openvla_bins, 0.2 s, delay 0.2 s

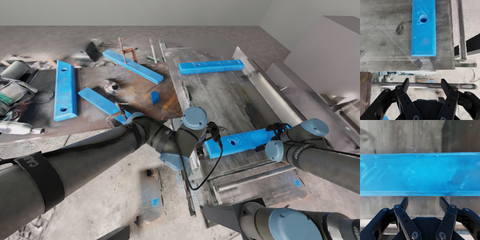R 492 174 761, -12 46 88, 97 -15 21, 88. L 88 140 649, 16 48 86, 24 83 -51, 88. Camera 705, 9 -54 -84

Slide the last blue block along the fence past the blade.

127 126 129 128 128 128 255 128 128 128 128 128 128 254
